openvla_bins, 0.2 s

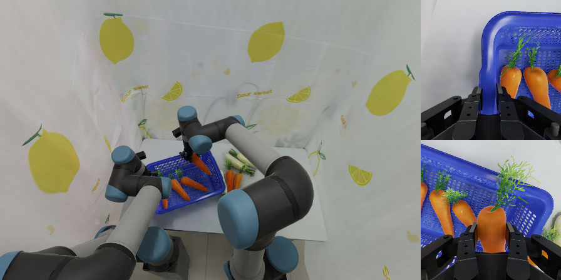R -77 84 1070, 4 65 76, 77 -51 39, 35. L -290 205 1054, 11 53 84, 93 -34 9, 17. Camera 1089, 2 -57 -82

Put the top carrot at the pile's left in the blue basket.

128 134 135 128 128 128 0 128 128 128 128 128 128 0
